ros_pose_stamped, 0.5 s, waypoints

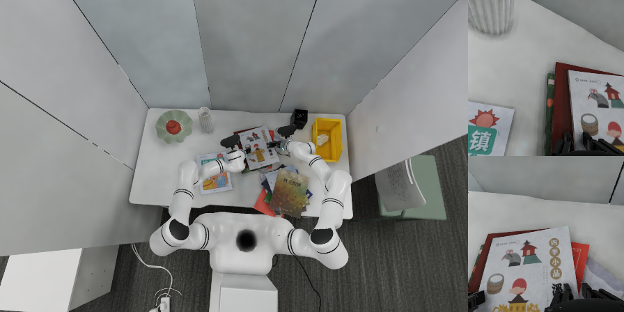R 504 -147 54, 40 29 -87, 32 -93 -17, 19. L 447 12 45, 42 -13 -90, 34 -90 29, 16. Camera 16 49 1310, 30 1 -95, 6 -100 0
right_pose: {position: {x: 0.5044, y: -0.1472, z: 0.0542}, orientation: {x: -0.956, y: -0.141, z: -0.228, w: 0.121}}
right_gripper: {position: 0.0191}
left_pose: {position: {x: 0.4470, y: 0.0125, z: 0.0449}, orientation: {x: 0.953, y: 0.200, z: 0.197, w: 0.111}}
left_gripper: {position: 0.0157}

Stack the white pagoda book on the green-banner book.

right_pose: {position: {x: 0.4979, y: -0.1359, z: 0.0543}, orientation: {x: -0.955, y: -0.142, z: -0.227, w: 0.127}}
right_gripper: {position: 0.0194}
left_pose: {position: {x: 0.4521, y: 0.0009, z: 0.0462}, orientation: {x: 0.952, y: 0.200, z: 0.199, w: 0.120}}
left_gripper: {position: 0.0153}
